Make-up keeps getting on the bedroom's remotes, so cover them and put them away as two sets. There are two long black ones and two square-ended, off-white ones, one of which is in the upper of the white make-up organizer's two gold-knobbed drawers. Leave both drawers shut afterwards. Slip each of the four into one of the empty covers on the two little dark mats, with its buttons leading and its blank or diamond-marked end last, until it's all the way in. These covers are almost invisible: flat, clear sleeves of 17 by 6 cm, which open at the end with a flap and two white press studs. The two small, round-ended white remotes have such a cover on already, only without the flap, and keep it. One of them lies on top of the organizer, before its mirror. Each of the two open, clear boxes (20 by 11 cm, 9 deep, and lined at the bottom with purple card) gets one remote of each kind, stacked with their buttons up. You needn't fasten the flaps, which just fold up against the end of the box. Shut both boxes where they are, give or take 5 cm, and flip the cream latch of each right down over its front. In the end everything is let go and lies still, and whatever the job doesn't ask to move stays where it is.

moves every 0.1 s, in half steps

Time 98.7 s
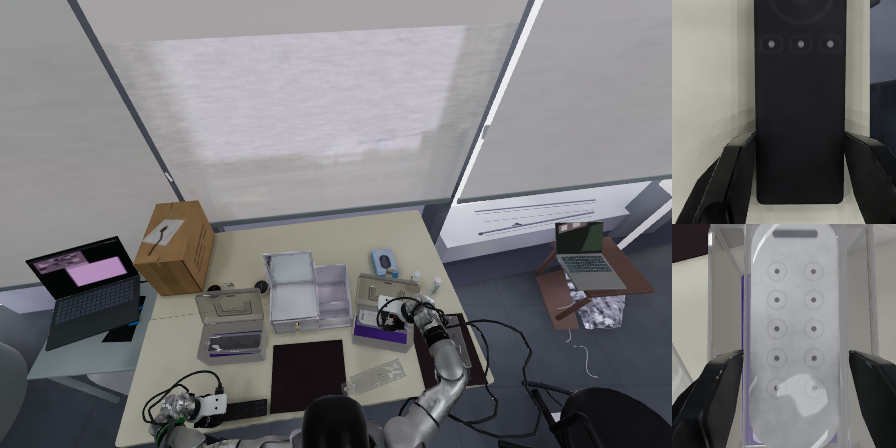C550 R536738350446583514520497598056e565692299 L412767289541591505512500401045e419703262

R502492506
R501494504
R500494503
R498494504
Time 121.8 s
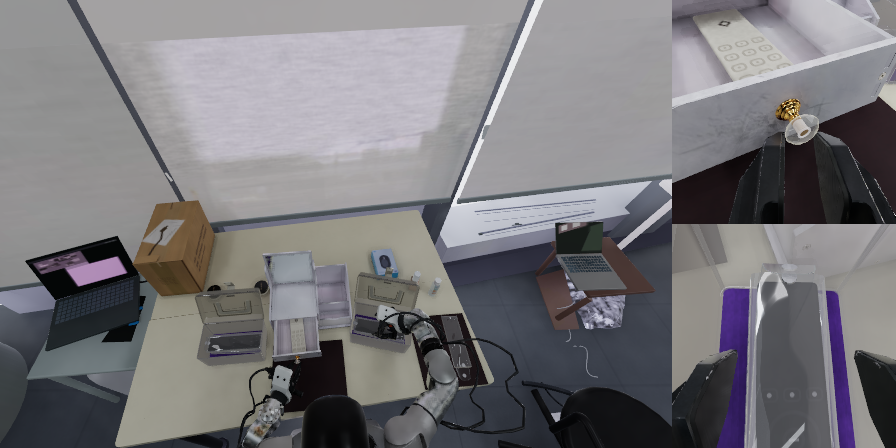C550 R531751353431568523524492597063e565706298 L469749321534532588593498465015e436731239

R506438495 L508488462514512498490
R509444477497494500500 L508488472513508497490
R515446459497490497500 L506490479510506497490
R515450456499490496500 L506488482509504498490e496482485
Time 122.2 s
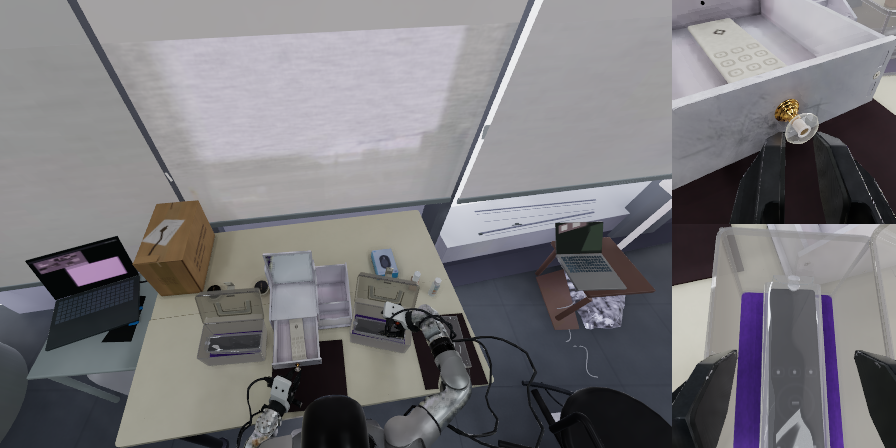C550 R535741349432570521521492597063e570699294 L469749316538528588592499461014e437728233

R519472448499482493500 L507488489506504498490e492484494
R530488439499474490500e525490464 L506488495506502498490
R541496437501472486500e523492462 L504490499
R545500439504470483500 L504490499
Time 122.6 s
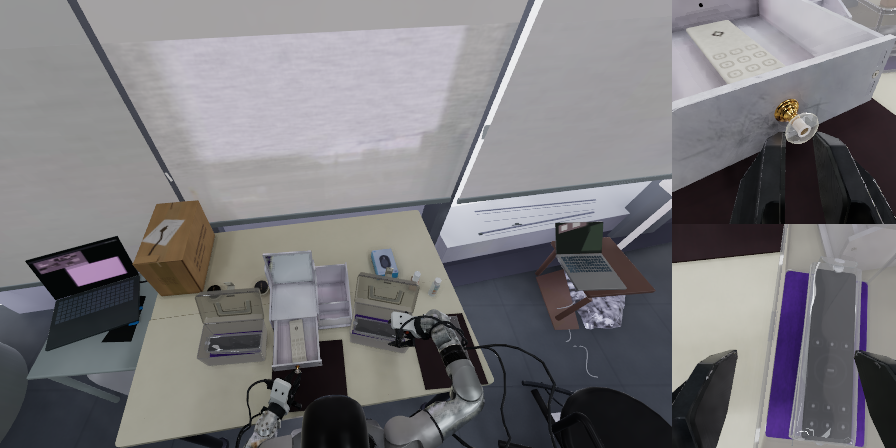C550 R541738338434574511508492599063e574695288 L469749315539527588592500460014e436726233

R549500441507470484500 L504490499
R546506446506472485500 L504490499
R549510446504470483504 L504490499
R553514445505468481500 L504492499
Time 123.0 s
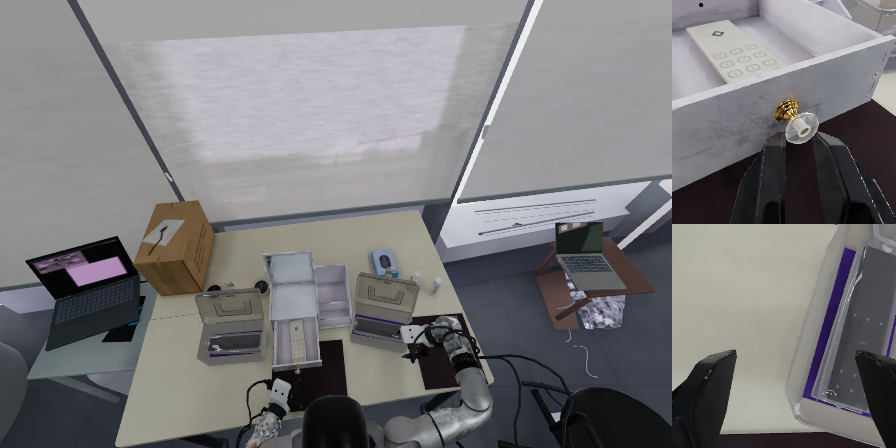C550 R549739329439580502489489599065e576693283 L470749314539527588592499460014e436726232

R550514453504476483500 L503492500e491492505
R555518454503474482500 L503492500502500499515e489492506
R561522452503472479500 L501494502502502499515
R552520462502478480500 L500500500500500500512
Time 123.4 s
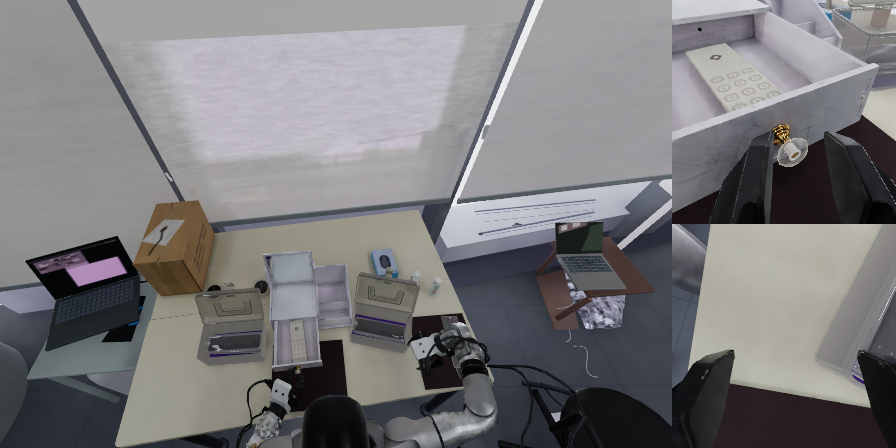C550 R557741321448585496472487595066e577692280 L471745315540522589591499459027e434725233

R555522462503476479500 L491492495494500505505
R558528460504472476500 L488462495494500505500
R569532458504470471505 L478438508495508504509
R566530463506472469505 L467436523497514503507
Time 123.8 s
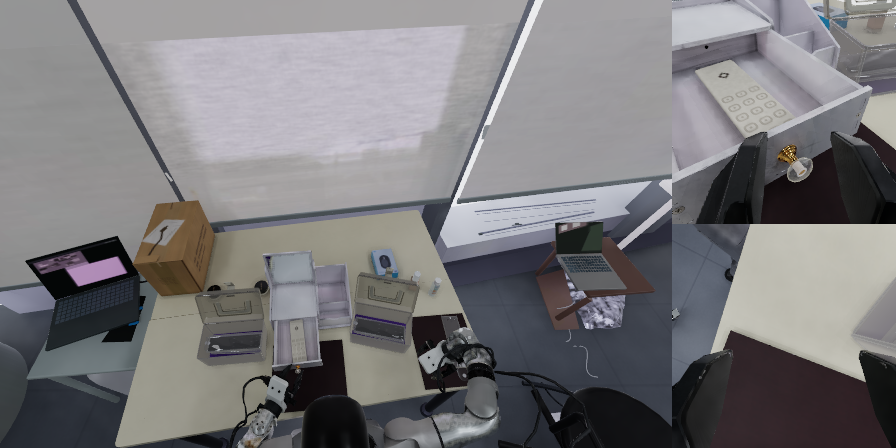C550 R566745316461592492454489588069e578692278 L469738315543524587590501456035e430721235

R551526473504480476500 L465454524497514503500
R552528472505478475500 L476466543485496504508e453458565
R556534474505474472500 L488476564475478510508e447458612
R565534475508470470500 L498488567468468511512
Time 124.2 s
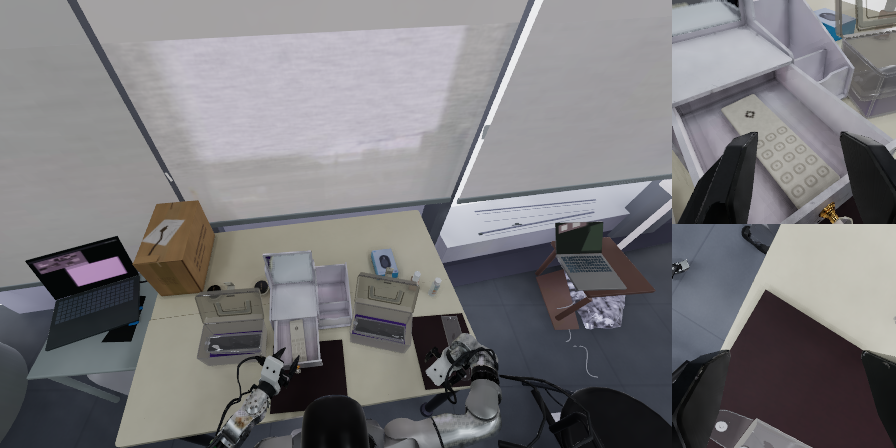C550 R574749312476597492440491579070e578692277 L467729325541529587590503457045e423714248

R566532479510468468500 L497510552461460506508
R562528484513468471500 L493532535461454504511
R562524487513466471500 L489542525465452505508
R561516496514466473506 L487550513470452504510
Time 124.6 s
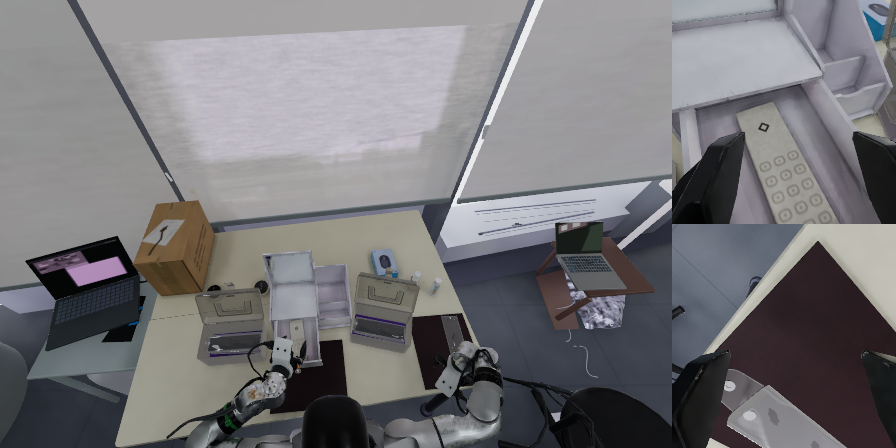C550 R583753312491600499424494565072e578692277 L469728332520542589598497479059e423715268

R561512501514464476506 L486546512477452506506
R558506507515464477500 L484546524482452507500
R556504511513462479500 L482542538485452507500
R552496516513462481500 L479530531492466509500
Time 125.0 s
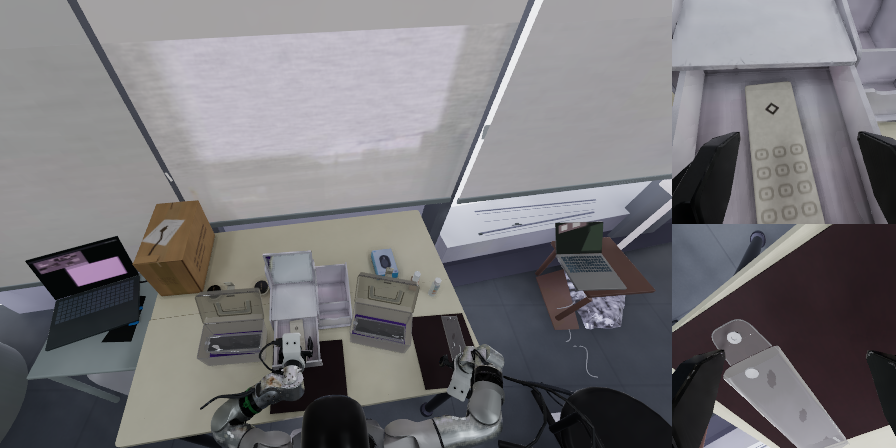C550 R591754315501599511411496545076e578692277 L470735336499551586600496503063e430724279

R549492522513462484500 L478514518496480508500
R536496512508474488500 L478502508501490507500
R535498507507478489500 L485498507501494504500
R529498510506480492500 L488496507502496506500
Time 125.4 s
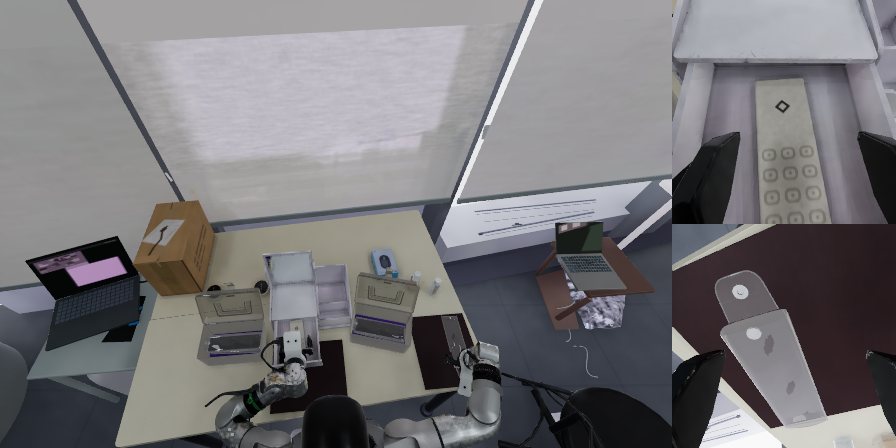C550 R595752319502598519404497528076e578692277 L468737336494553585600498508063e432725281

R532498507505480491500 L488496507502496506500
R529498504504484492500 L491494505e493486504
R523502496499490493500 L495496504e493484504
R523504496502488493500
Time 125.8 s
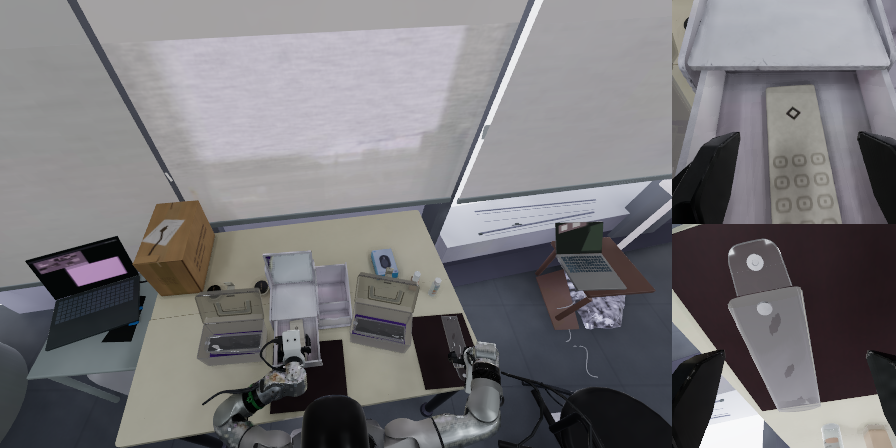C550 R597751322502597523402498519076e578692278 L467737337491551585600501510063e431723281

R522508495503484495500
R527506495508480494500
R528506493505482493500
R522504492502488493500
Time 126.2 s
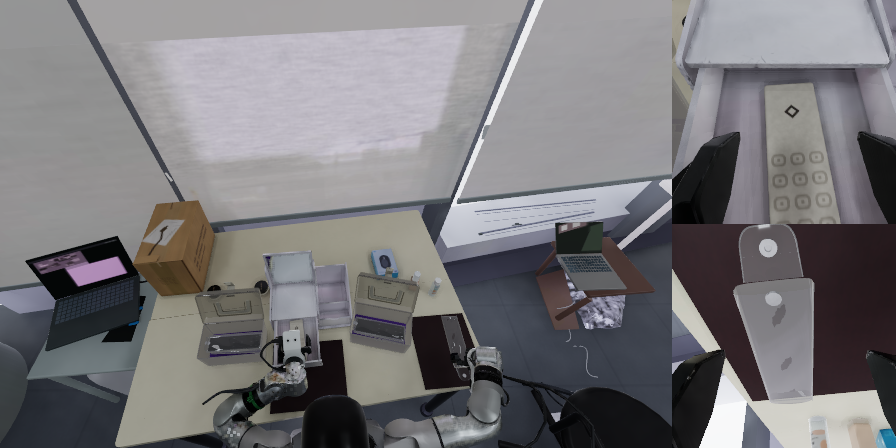C550 R599751323500596529400498508076e578692277 L467737337491552585600500510063e431723281

R518504490498496494500
R514506486496500495500
R514506486495502494500
R513506487496502495500
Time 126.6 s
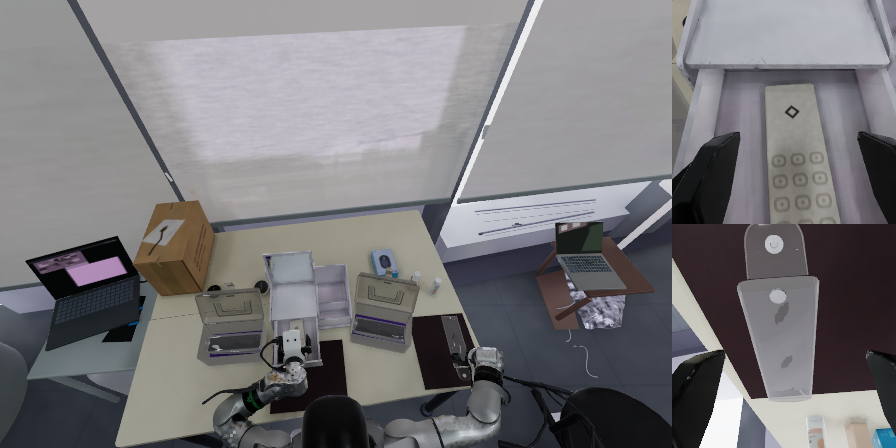C550 R600751323501596529400499506076e578692277 L467737337491552585599501510063e431723281

R513504487495502497500
R509504490
R509502492
hold
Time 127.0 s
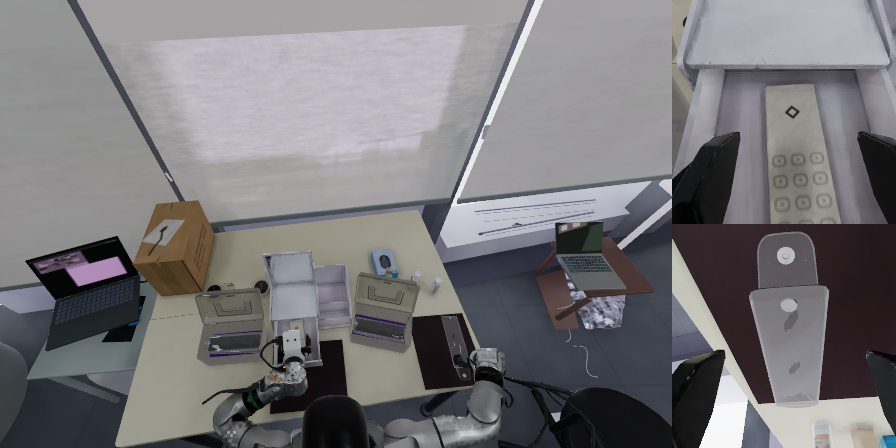C550 R601752321502596528400500507076e578692277 L467737337491552585599501510063e431723281

hold
hold
hold
hold
R500518518506500501500 L496512524502494499500
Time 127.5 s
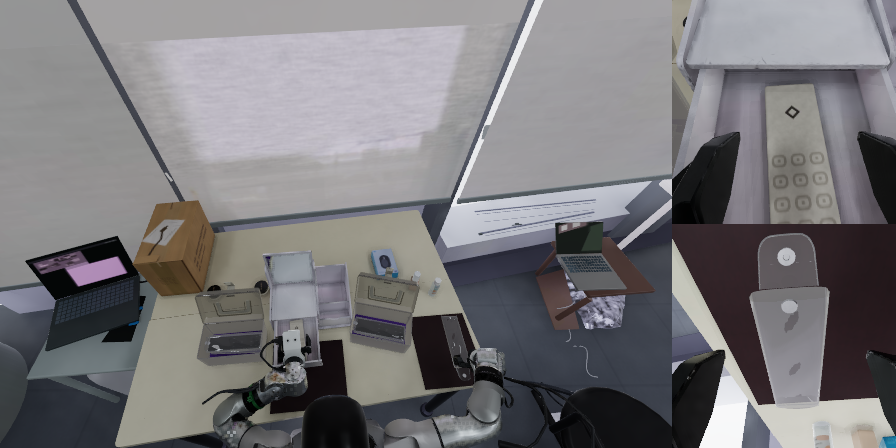C550 R601752322502596527400500507076e578692277 L467737338491552585599501511063e431723282

R503532531510500499500 L493524542500490497500
R504530530512500498500 L495522541500492500500
R509524521507500496500 L494524531500494500500
R507526515506500498500 L498526525500496500500
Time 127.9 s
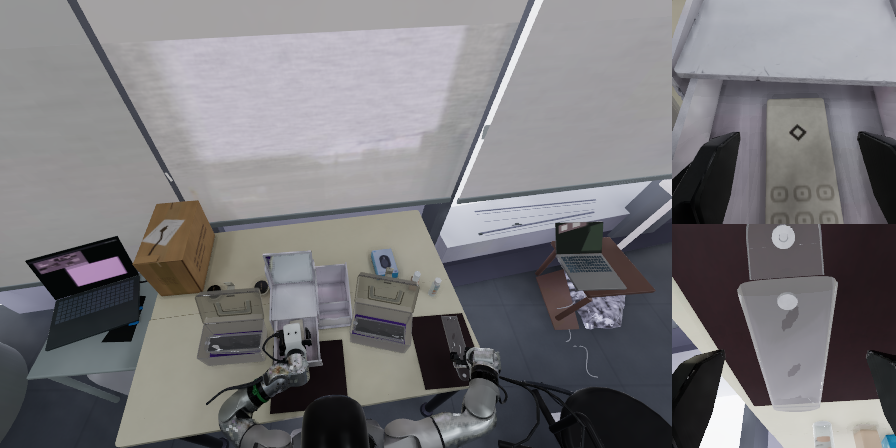C550 R601758326502595532400500507076e578697280 L466741344487551585599500515063e433725283

R505532512 L498528523500494500500
R506522511 L497526518
R507518505503502497500e495500512 L499518514
R505514503e496494508 L499516508
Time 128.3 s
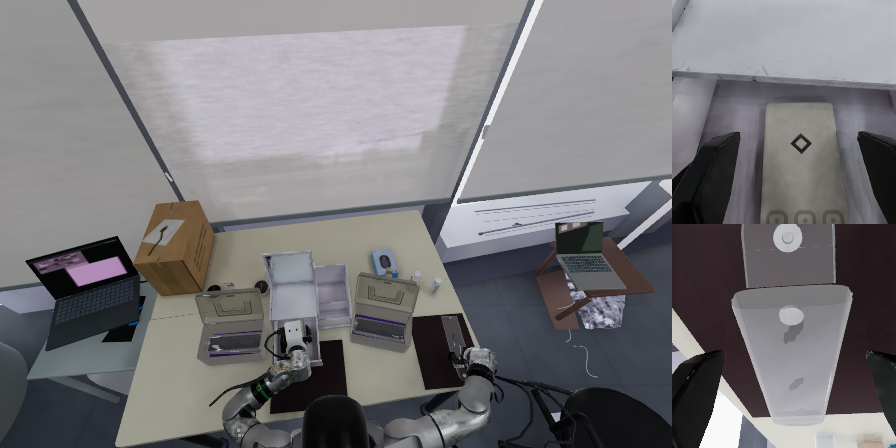C550 R602762328503594534400500506076e577700282 L465745347484552584598501518063e435726284

R503516497 L501518504
R505520491 L501518502
R502516499 L503520500
R502516499 L503516500
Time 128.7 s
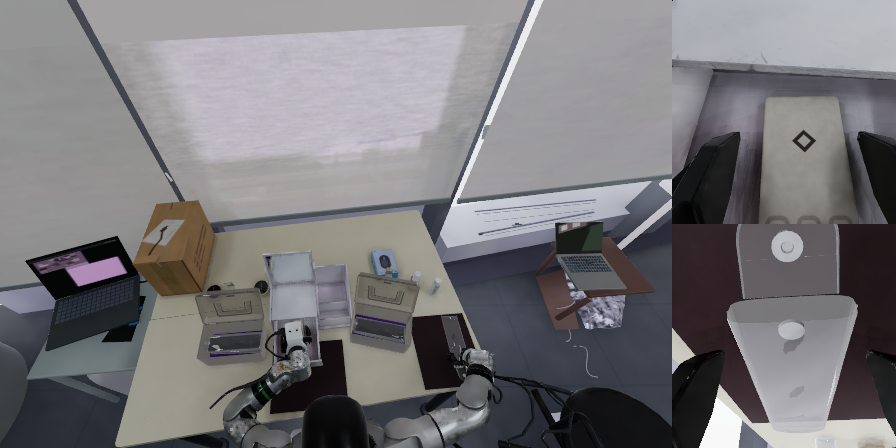C550 R602764328503594534400500507076e576700283 L465747348484552584598501518063e436727283

R503510497500500500490 L503510500502500499491
R503504497500500500490 L503506500500500500491
R502502496498500501494 L504502499499500498494
R502502496 L504502499
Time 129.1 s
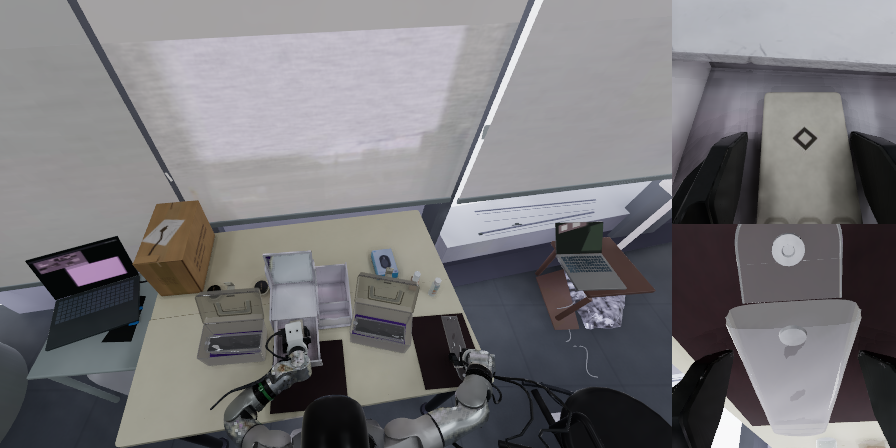C550 R602765328502594535400500507067e576700283 L465749348484551584598501518054e436728283

R500502497 L504500499
L504500499
R500500500500500500473 L504500499502500499473
R498500501500500500473 L503498500502500499473
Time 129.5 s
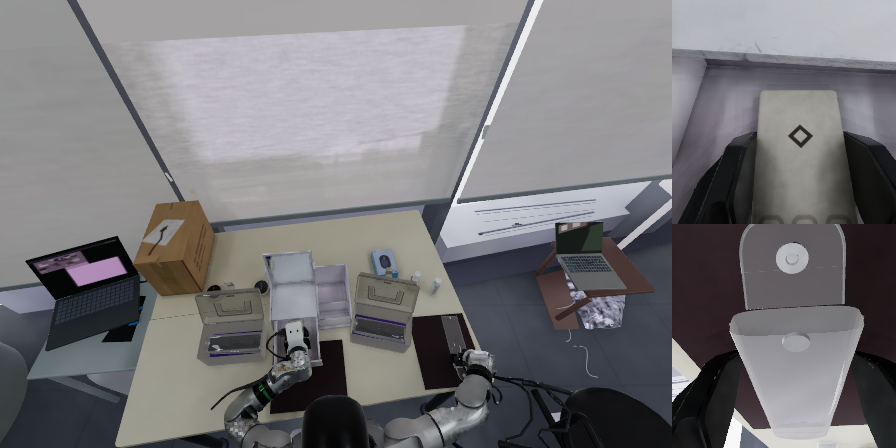C550 R602765328502594534400500507057e576701283 L466749348485552584598500518044e436728283

R498500501500500500483 L500498500500500500484
R498500501500500500484 L499500498500500500484
R500500500500500500484 L499500498500500500484
hold
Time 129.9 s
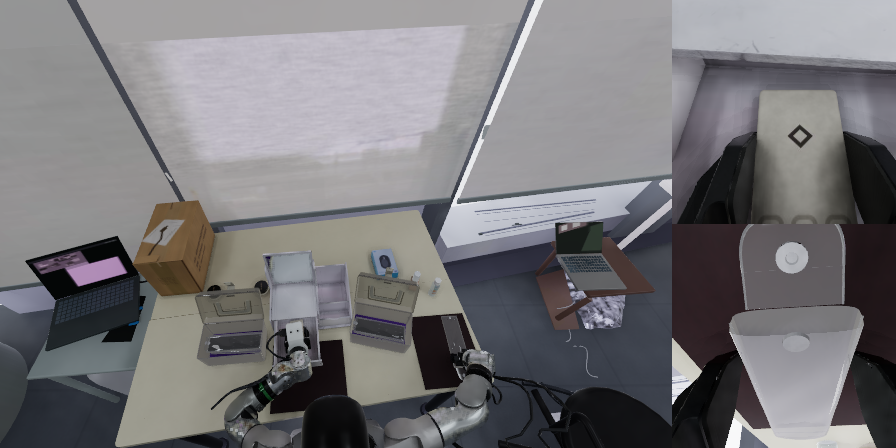C550 R602765328502594534400500507056e576700283 L466749348485552584598500518044e436728283

hold
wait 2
R498472501502506499490 L500492503496500498490
R494444502503510497490 L500484503490500498490
R484424503509524498490 L501474504485500497490
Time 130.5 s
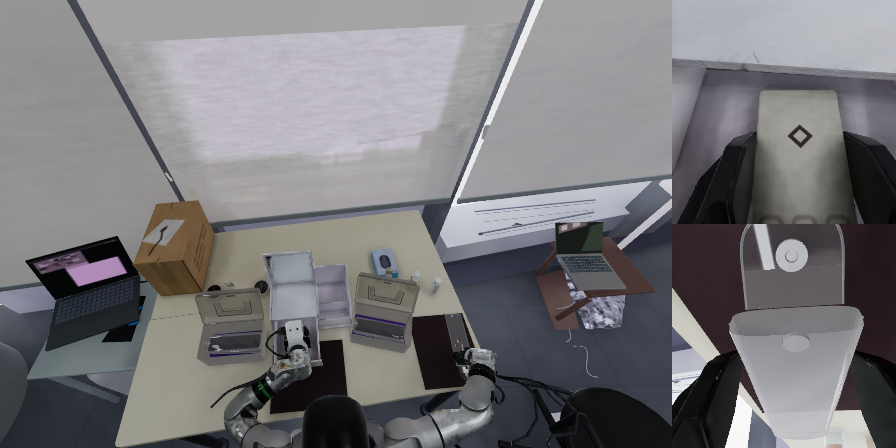C550 R603759327507594535401503512056e577696281 L466747348486554583598499517044e436727284

R472422507512534498490 L498470501482500497490
R464434509514540498490 L501474492483500498490
R459446510513540500490 L500482482486500499490
R461456509513542497490 L504486473494502499490
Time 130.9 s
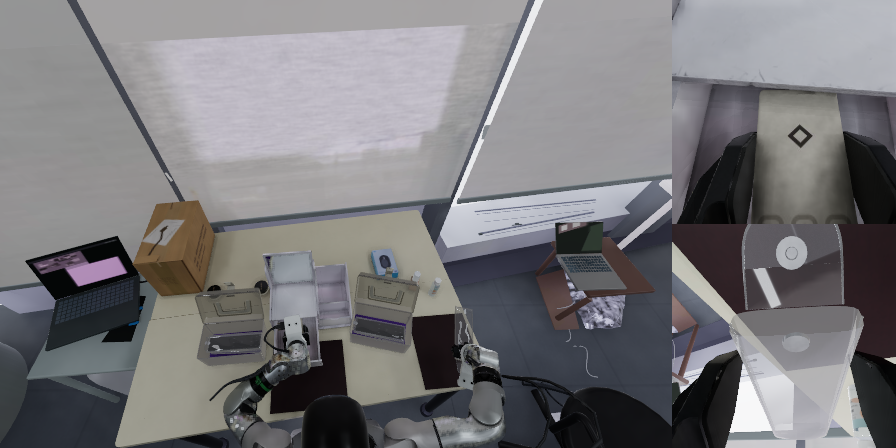C550 R599748328520590538407506535056e578687275 L466743346486561578598500518044e436723287

R463456512515542496490 L504484471503502500490
R462462508512544495490 L505474478508500501490
R460464505509544495490 L504466486513500503490
R462470501505542496490 L474464485514492501490
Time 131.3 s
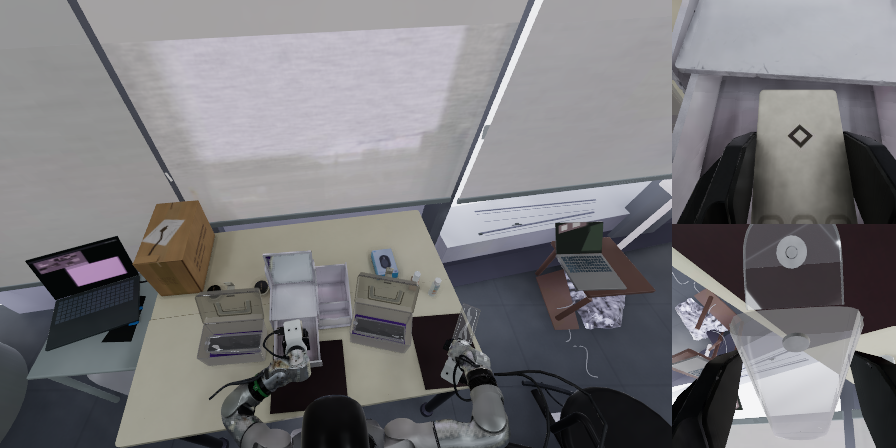C550 R594742328534587535419509558056e577684272 L466738342486557581598500517044e434723285

R463472499504536499490 L447464477516484500490
R466476497503532500490 L429466474514478498490
R462478495500530503490 L430470472516476497490
R461476494498532504490 L428476469516474497490
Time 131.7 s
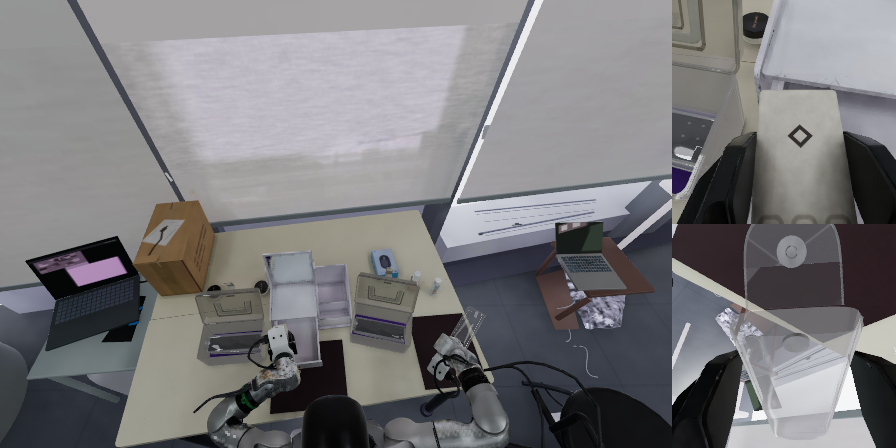C550 R589738327542587527433510573056e577683272 L454734337475552582595499530044e428721278

R457480492498530504490 L429482468517474499490
R456482487497530505490 L428480469518474500490
R452484486495530507490 L426482470518474500490
R454486486495528509490 L430482472518474500490
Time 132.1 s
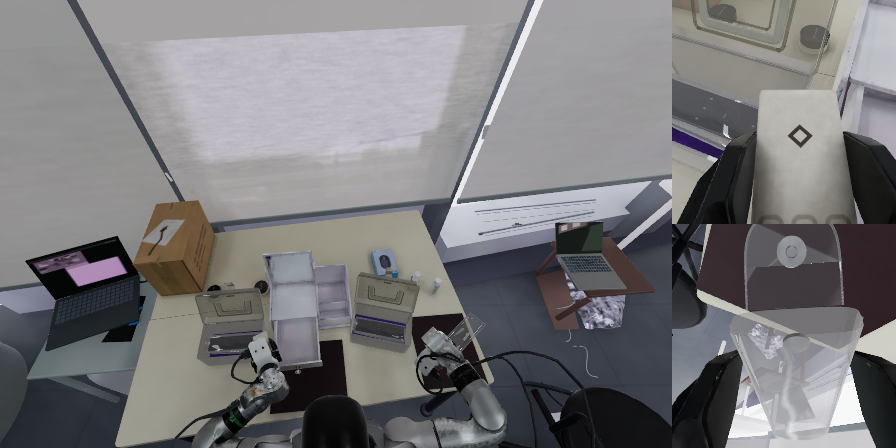C550 R582736324544588515447512584056e577685275 L440733330461546580589497545044e423719266

R452488483495528512490 L430484469517472502490
R449488480493528514490 L429490465515472503490e489476446
R448490481493526514490 L432492465514472504490e492476450
R449490480494526515490 L440504462511472504490
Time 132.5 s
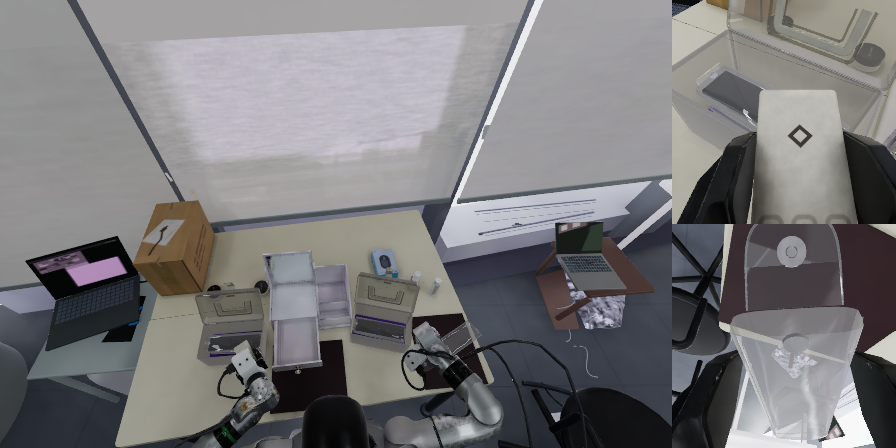C550 R573733322539592507460510591056e577685278 L429734324447541574580495560044e421715256

R450500468490528516490 L446518457505470503490
R459514456483528514490 L448526453500472503490
R454518455483528517490 L463540453491472502490
R447518455483528520490 L478554451486472499490
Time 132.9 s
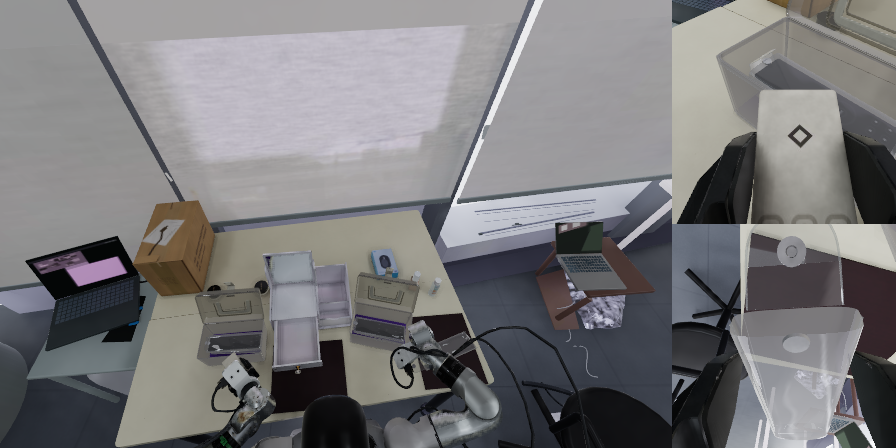C550 R566732317531595497474511596056e575681280 L422739316436541565569496572044e423717250

R447512464487526519490 L489560455482476497490
R436508467491526518490 L491558458483476498490
R428510466494526518490 L495554463485472497490
R426506470498524517490 L497550469487474497490e588606474
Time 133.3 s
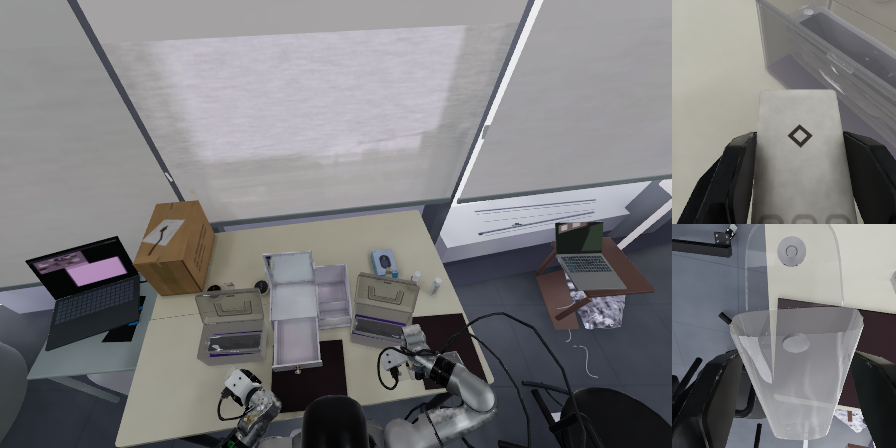C550 R555734311519597488488515598056e573681284 L422749309430550550557497582044e429727248

R427512478503516513490 L494540474487474500490
R424520480505512509490 L487524485491476508490
R421528480505510506490e462502563 L496532485494474502490
R446520485504508505490e469498544 L497524487493482504490
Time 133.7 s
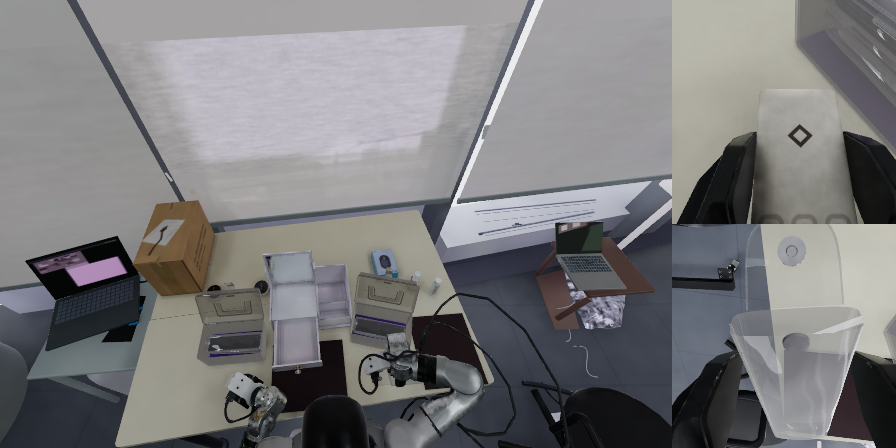C550 R542738308513599489494512599056e568682293 L421754307423552537543499590044e444741248

R457528489506498495490 L499538490494488502490e551524499
R454544494510488487490 L502558493496488501490e559522495
R443548498511482485490 L502566493496488501490
R454548504516484484490 L501550494495494504490
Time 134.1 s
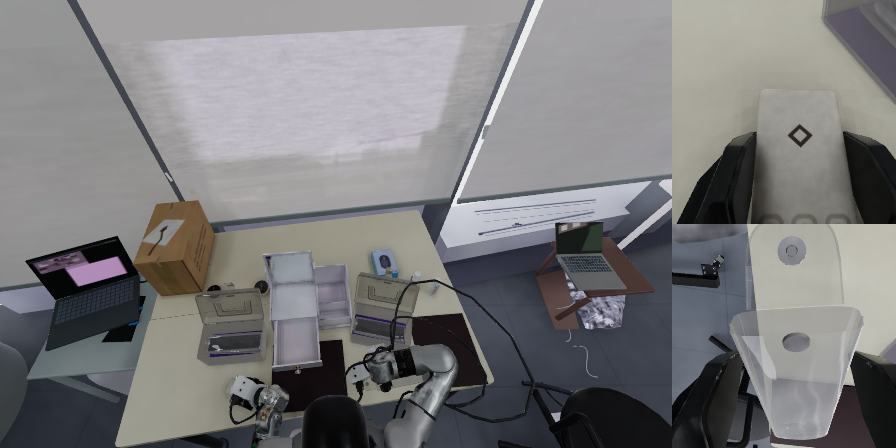C550 R533746308519598497486506599056e557687304 L420762306419552528533500594044e453744248

R460554502513484481490 L507538499
R465556495509484482490 L510530499e530506493
R475552498507488486490 L510520499499504498516e532506494
R484548500505494491490 L509510498497504500516
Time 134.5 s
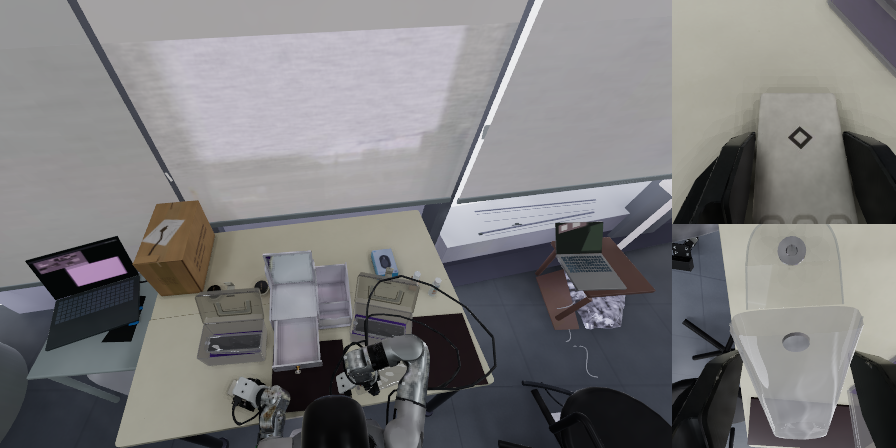C550 R527755308528596506478501597056e543691310 L420766306419552528532500595051e457745248

R487544500503494495490e461510509 L507506499496506501512
R489536499503496497490e465498505 L510506499
R490530501503496497490 L510508499
R490526498 L512508498e522502498
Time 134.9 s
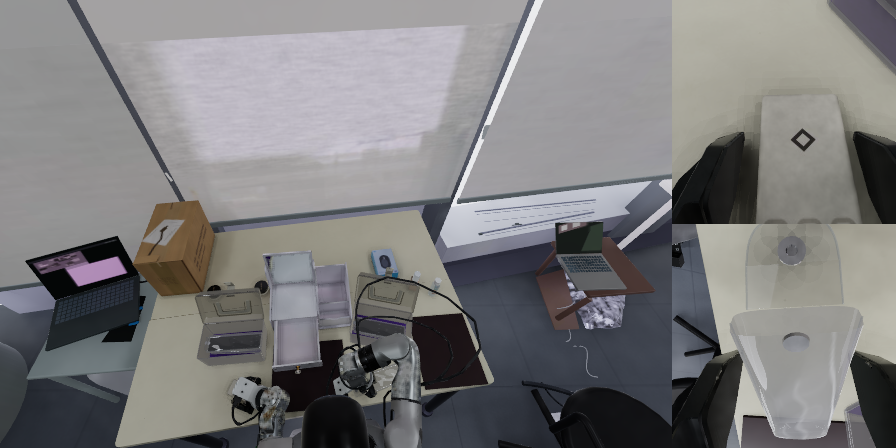C550 R525761309531595508475499597056e538692311 L420766306419551528533501594058e457745247

R492518499502496499490 L510506499e523504499
R495516497e480492501 L504502499
R496516498e480488501
R497516497
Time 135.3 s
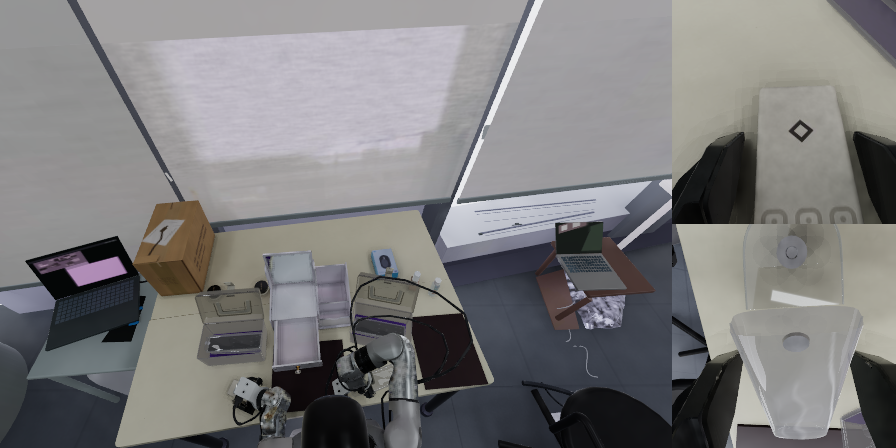C550 R525764309531594510475499597056e535692312 L421767306419552529535501594058e459745247

R498518494
R495512497498498501516
R496506498498498501516 Le513502503
R496502498498498501513 Le511502504
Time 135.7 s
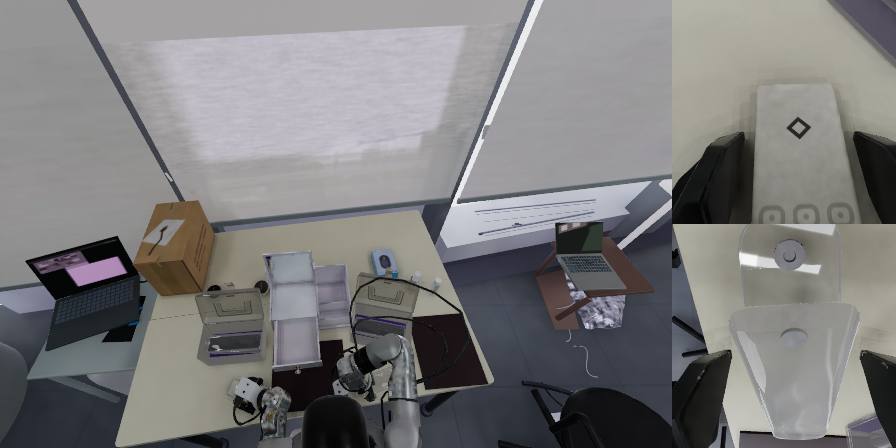C550 R525766308531595509475499597070e535693312 L421767306420552529535501594058e460745247

R496502498
R496502498
R496502498
R497500497
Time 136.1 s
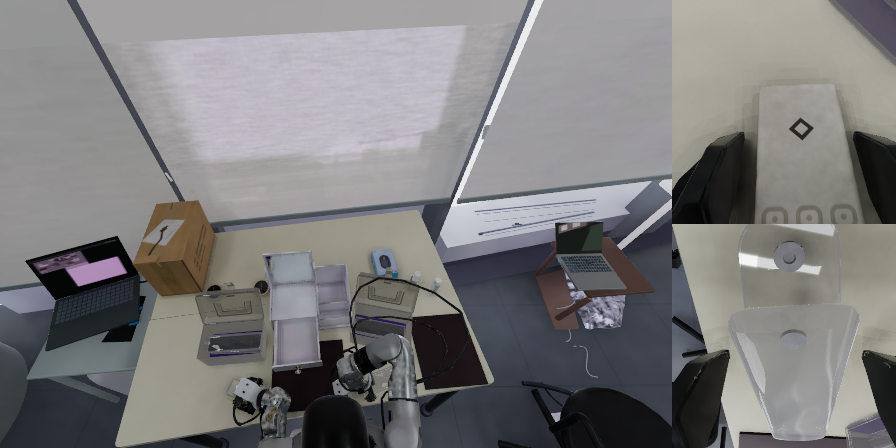C550 R525766308531595509475500597071e535692312 L421767305420552529535501594058e461745247

R497500497
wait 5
R504474502 L506472498
R511450504 L512446495
R514434507496500514500 L524440491503516503500
R514438507492498528500 L530450486505532509500
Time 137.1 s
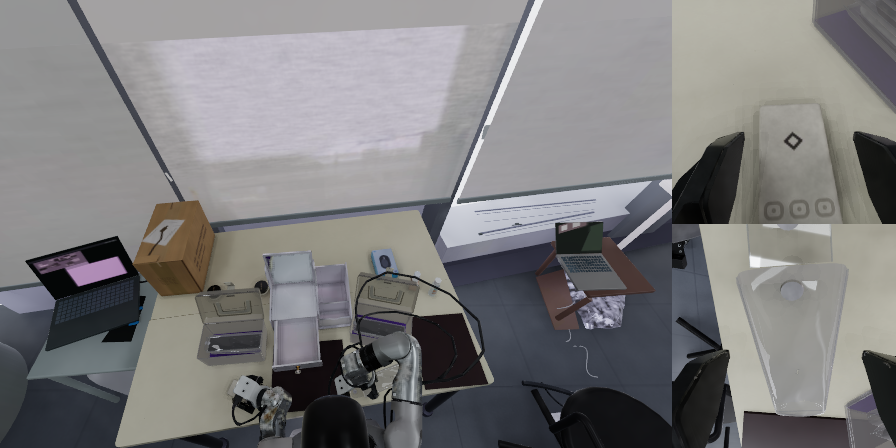C550 R527758309527596506477500597071e540686310 L423759304420550533539501592058e460745246

R503460516494494539500 L531476484508542509500e494472421
R492480515492490540500 L531494490510544509500e493462417
R487494513490490542500 L523502496512542508500
R492496515490492542500 L523504502512544508500
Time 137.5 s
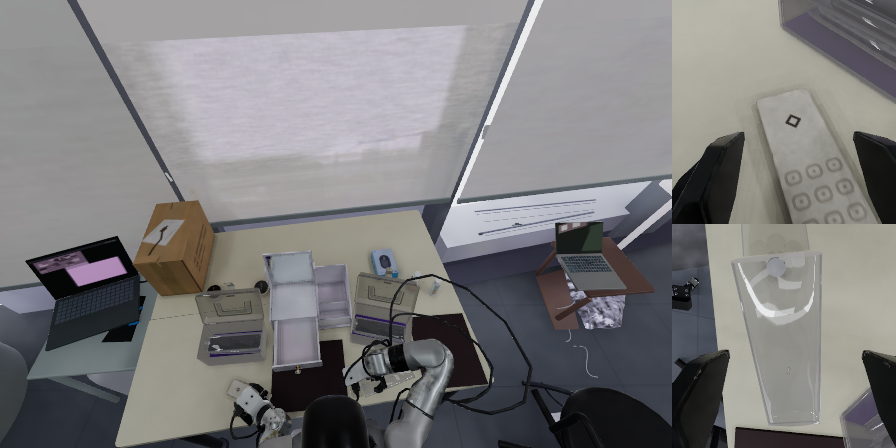C550 R527754312503600501477500597071e556681303 L427758302429543555561500579058e458738232

R492498515490492542500 L521508506511544507500
R495500512489492540500 L519512505511544507500
R497498518489494540500 L518510509508544506500
R498496520489494540500 L518510509507542505500
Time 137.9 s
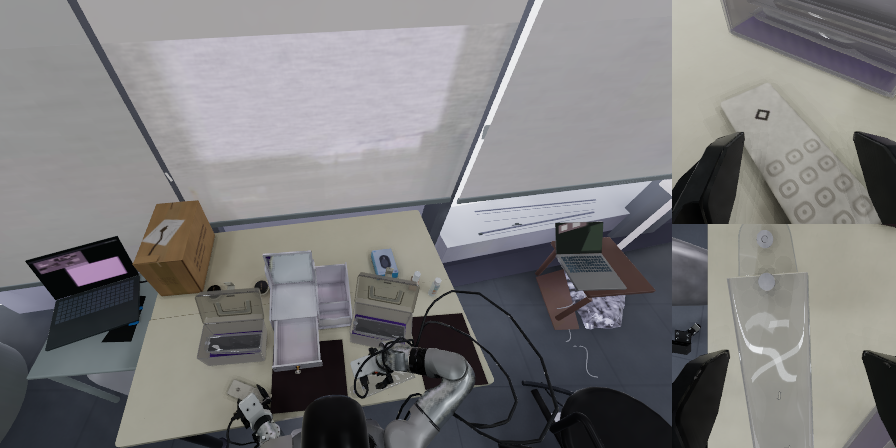C550 R527754313478597493475501597071e566682296 L431760303445538575581499559058e454732225

R501492523489494540500 L517510512505542503500
R504490523490494542500 L513510510504542505500
R513488518492496540505 L518504509501542504500
R517486514492496540505 L521500506500542503500
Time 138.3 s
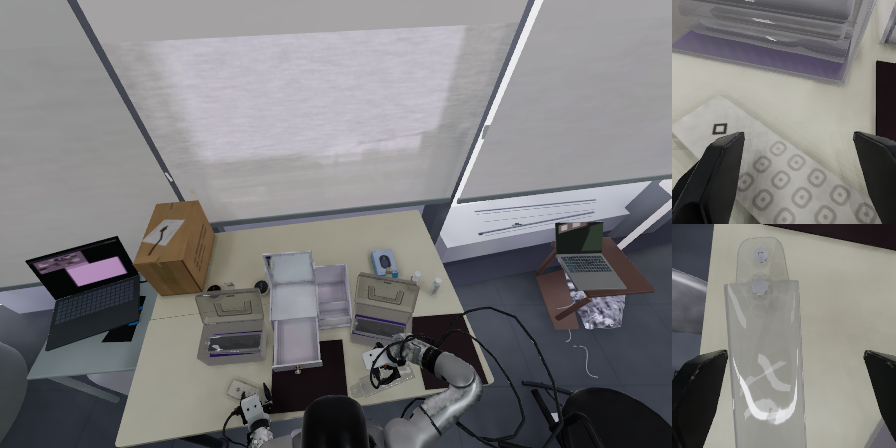C550 R528754315456589485473503596074e570686292 L435760306467534588594500535058e448727224

R532480507493494542500 L529490504498542501500
R540478501495492544500 L535486502497542500500
R538482492495494544500 L544476500496542498500
R530488486496492542500 L548468502496540498500
